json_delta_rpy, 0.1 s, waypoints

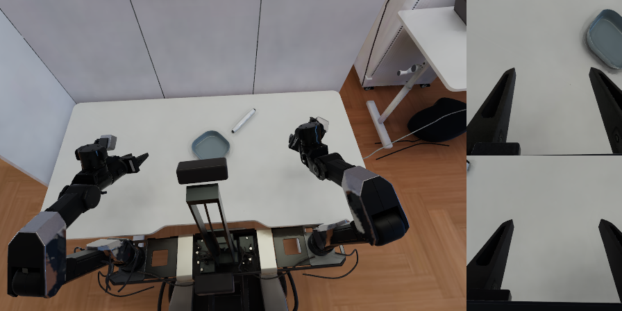R 317 -296 116, 76 -11 -65, -34 -90 -25, 78. L 277 268 141, 75 -36 -55, -19 -92 33, 68. Camera -160 -29 886, 49 -2 -87, -6 -100 -1

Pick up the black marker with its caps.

{"right": {"position": {"x": 28.8, "y": 20.2, "z": -13.3}, "rotation": {"roll": -0.1, "pitch": 1.9, "yaw": 0.2}, "grip": 0.79}, "left": {"position": {"x": 17.6, "y": -13.7, "z": -2.4}, "rotation": {"roll": -0.5, "pitch": 1.4, "yaw": -0.7}, "grip": 0.68}}
